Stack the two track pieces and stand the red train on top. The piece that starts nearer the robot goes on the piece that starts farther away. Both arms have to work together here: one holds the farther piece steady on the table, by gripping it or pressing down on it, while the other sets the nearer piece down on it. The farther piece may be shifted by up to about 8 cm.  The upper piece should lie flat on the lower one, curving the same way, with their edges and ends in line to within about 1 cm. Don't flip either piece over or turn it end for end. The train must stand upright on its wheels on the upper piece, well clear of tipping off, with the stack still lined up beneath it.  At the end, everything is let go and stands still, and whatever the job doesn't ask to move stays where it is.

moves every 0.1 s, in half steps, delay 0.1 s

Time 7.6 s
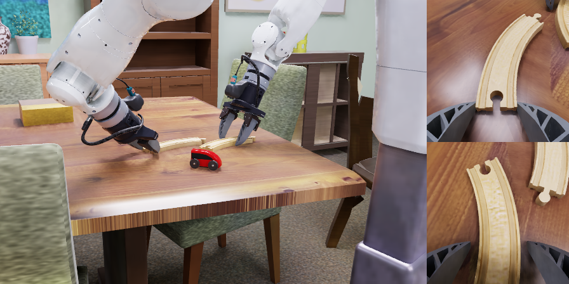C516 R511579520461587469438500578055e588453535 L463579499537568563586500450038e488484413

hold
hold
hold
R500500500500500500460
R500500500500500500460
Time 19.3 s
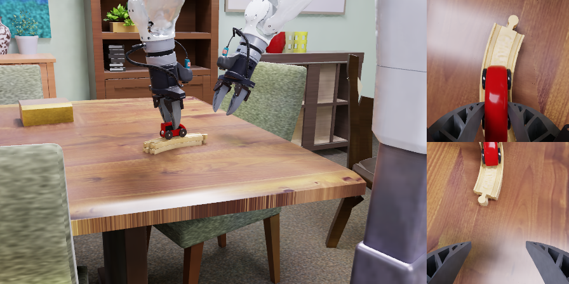C516 R506563538459587472444500583054e592447536 L476569513514599510560499420020e493466438

L500502500500502500527
L500502500500500500520
hold
hold
hold
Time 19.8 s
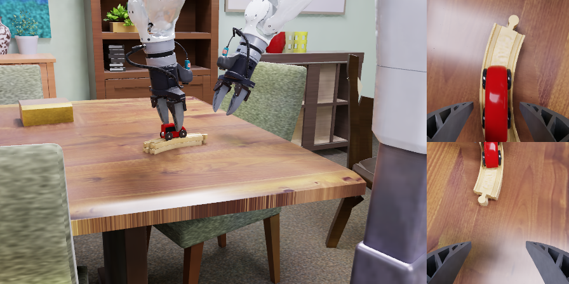C516 R506563538459587472444500583054e592447536 L476569513514599510560500420045e492465437

hold
L498482498
L495464497
L492434491
L495418485
L499428484
L503446485
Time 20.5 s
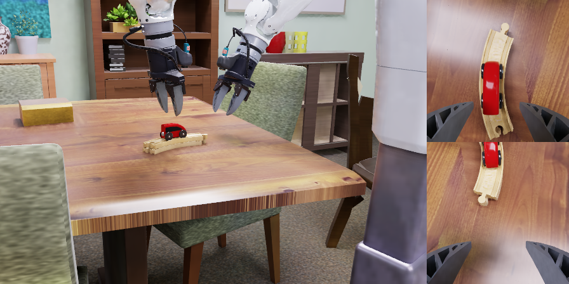C516 R506563538459587472444500583054e592447536 L476555510514599510560500420045e491459433

L504474489
L500490498
hold
hold
hold
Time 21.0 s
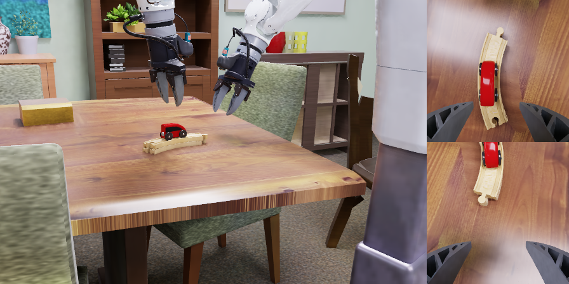C516 R506563538459587472444500583054e592447536 L476552509514598510560500420045e491456430

hold
hold
hold
hold
hold
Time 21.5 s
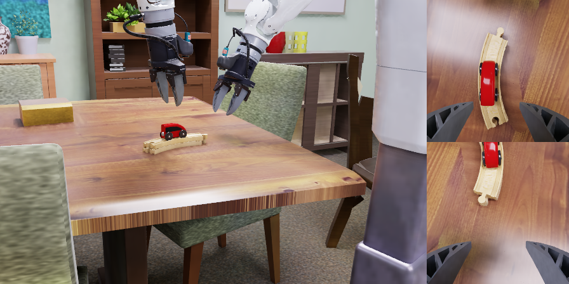C516 R506563538459587472444500583054e592447536 L476552509514599510560500420045e491456430

hold
hold
hold
hold
hold
